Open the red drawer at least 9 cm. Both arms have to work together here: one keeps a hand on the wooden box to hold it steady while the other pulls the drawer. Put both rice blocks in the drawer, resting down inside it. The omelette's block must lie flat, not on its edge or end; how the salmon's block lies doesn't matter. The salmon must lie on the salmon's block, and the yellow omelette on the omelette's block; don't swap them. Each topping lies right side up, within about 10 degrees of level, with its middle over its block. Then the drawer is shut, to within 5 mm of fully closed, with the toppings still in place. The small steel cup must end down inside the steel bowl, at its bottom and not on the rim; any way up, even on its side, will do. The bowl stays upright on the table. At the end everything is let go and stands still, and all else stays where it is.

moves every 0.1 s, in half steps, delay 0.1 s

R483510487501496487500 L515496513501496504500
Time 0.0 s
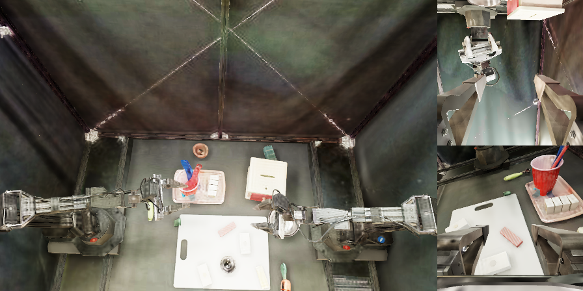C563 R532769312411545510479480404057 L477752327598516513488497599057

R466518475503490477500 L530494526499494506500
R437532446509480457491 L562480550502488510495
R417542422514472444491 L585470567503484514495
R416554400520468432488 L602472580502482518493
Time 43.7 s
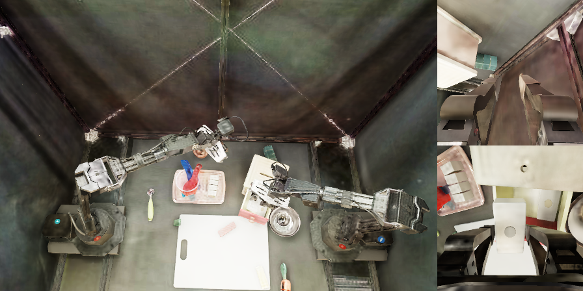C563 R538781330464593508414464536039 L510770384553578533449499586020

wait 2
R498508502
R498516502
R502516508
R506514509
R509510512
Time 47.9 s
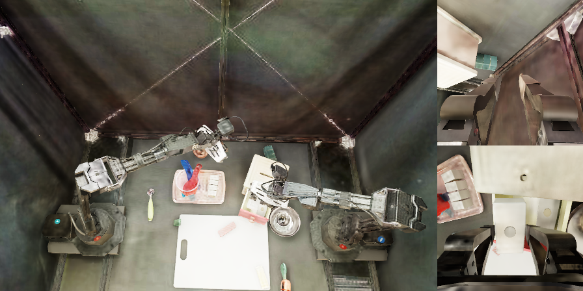C563 R538783332467593515413463534039 L510770384553578533449499586020

R502542500
R504548499
R504550499
R502550500
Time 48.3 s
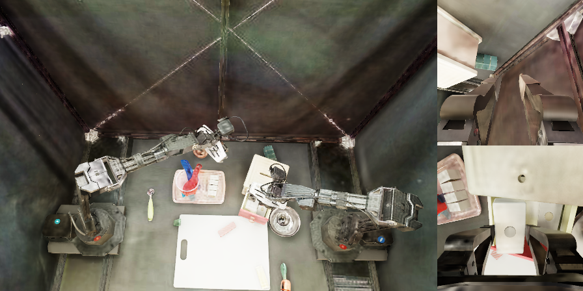C563 R538789333466593515414462533039 L510770384553578533449499586020

R500552502
R498554502
R497552505
R499550506
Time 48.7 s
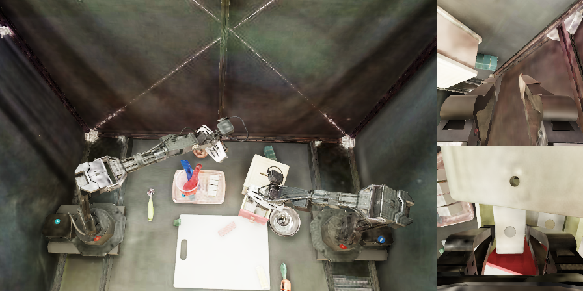C563 R537797333466593515414462533039 L510770384553578533449499586020

R501534506
R505518503
R507508503
R507508503
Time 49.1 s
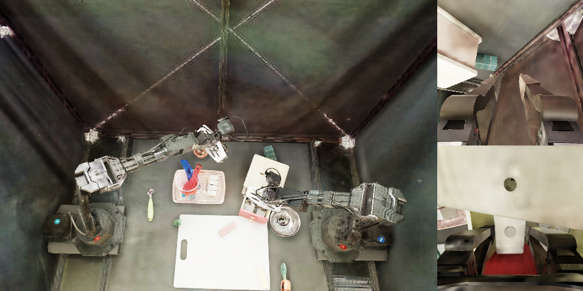C563 R536801333466593515414462533039 L510770384553578533449499586020

R507508503
R509508502
R507506503
R504504501
R502502502
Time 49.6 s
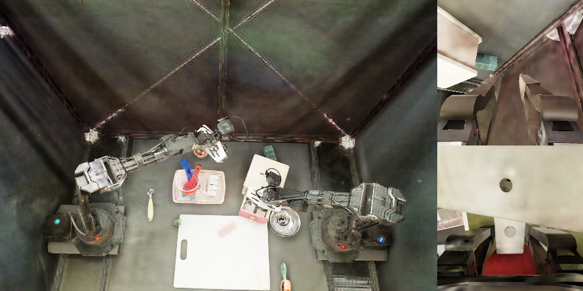C563 R537802333466593515413463534039 L510770384553578533449499586020

hold
hold
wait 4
R500500500498500500514
R500500500498498500508
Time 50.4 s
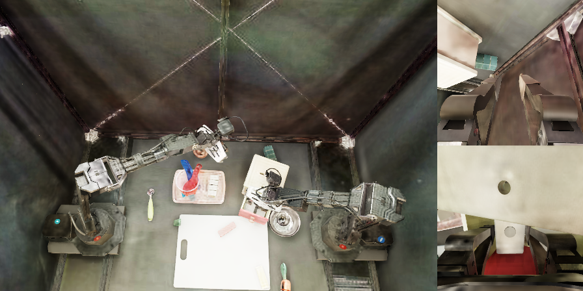C563 R537802333466593515413463533041 L510770384553578533449499586020

R498500502500500500505
hold
hold
hold
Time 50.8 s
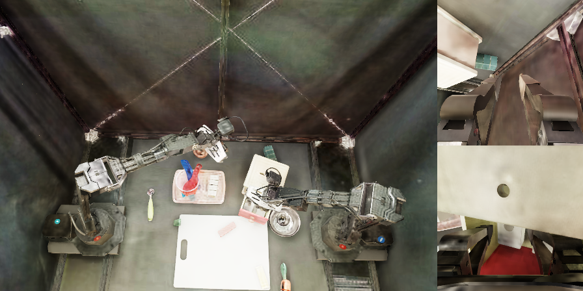C563 R537802334467593515413464533047 L510770384553578533449499586020

R505482497
R509464494
R512426491
R512398489
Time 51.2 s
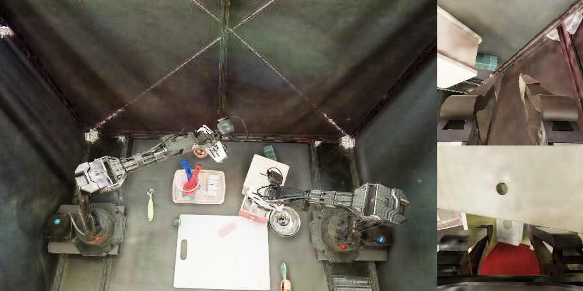C563 R539799333468594514413465533047 L510770384553578533449499586020

R494402481506474499500
R480422474512448491500
R466450469517426486500
R458466466517418484500
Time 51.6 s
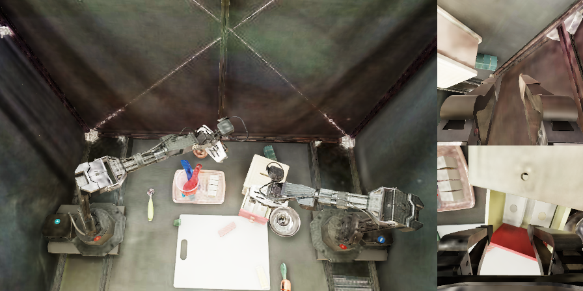C563 R538785330470595512405469508047 L510770384553578533449499586020

R456478469519416483500
R456482469519416483500
R456482469519416483500
R456482469518414482500
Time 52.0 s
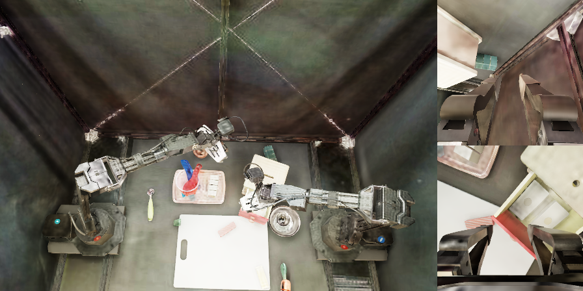C563 R533783325476597508410481461047 L510770384553578533449499586020

R456482467517414484500
R456480467513414485500
R458482468510414488500
R456480469506414490500
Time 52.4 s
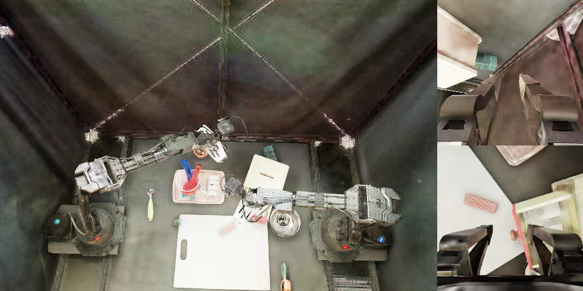C563 R527782320484599506443496418047 L510770384553578533449499586020

R456480467504414489500
R456478467502414489500
R457482464502414489500
R457486464502414491500
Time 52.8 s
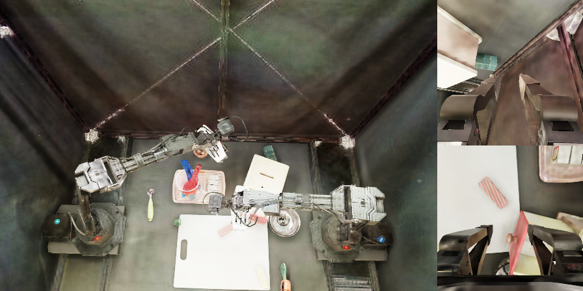C563 R520780316493600501502501400047 L510770384553578533449499586020

R459524464502416491500
R460554466502418491500
R470590474501444496500
R478612482500468500500
